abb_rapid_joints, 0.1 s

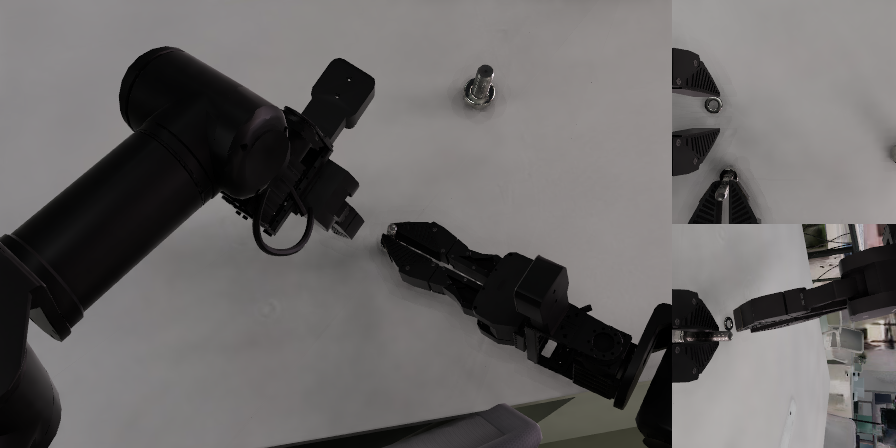R joints -19 -52 63 -100 -43 -12 -3, 474 -66 34, 68 68 -29, 71 -71 0, 9. L joints -87 15 -95 -65 102 68 16, 517 6 42, 13 -14 -98, -72 -70 0, 31. Camera 158 59 1033, 33 -6 -94, -17 -98 0
T_ROB_R: MoveAbsJ [-19.0,-52.3,62.8,-99.6,-42.6,-12.1,-3.0], vmax, fine, tool0;
T_ROB_R: g_MoveTo 9.4;
T_ROB_L: MoveAbsJ [-87.1,15.4,-95.2,-65.2,102.2,68.1,15.7], vmax, fine, tool0;
T_ROB_L: g_MoveTo 30.9;

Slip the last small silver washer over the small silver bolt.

T_ROB_R: g_MoveTo 0.0;
T_ROB_L: MoveAbsJ [-86.7,15.7,-95.7,-64.9,101.0,67.4,14.5], vmax, fine, tool0;
T_ROB_L: g_MoveTo 32.3;
